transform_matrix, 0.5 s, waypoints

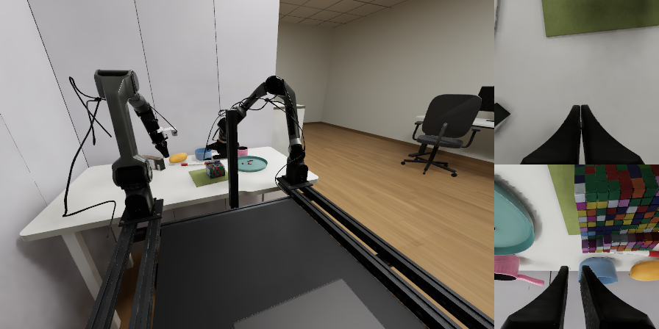R 291 -50 112, 63 -3 -78, 4 100 0, 12. L 313 219 135, -1 -26 -97, -100 -5 2, 0. Camera -613 165 442, 85 -34 -39, -37 -93 0
right matrix: -0.775 0.042 0.631 0.291 0.031 0.999 -0.027 -0.050 -0.631 -0.002 -0.775 0.112; gripper: 0.012
left matrix: 0.053 -0.999 -0.007 0.313 -0.965 -0.049 -0.257 0.219 0.256 0.021 -0.966 0.135; gripper: 0.000

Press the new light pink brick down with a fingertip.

right matrix: -0.807 0.354 0.474 0.323 0.298 0.935 -0.191 -0.130 -0.511 -0.013 -0.860 0.111; gripper: 0.011
left matrix: 0.045 -0.999 -0.009 0.313 -0.965 -0.041 -0.258 0.215 0.257 0.020 -0.966 0.135
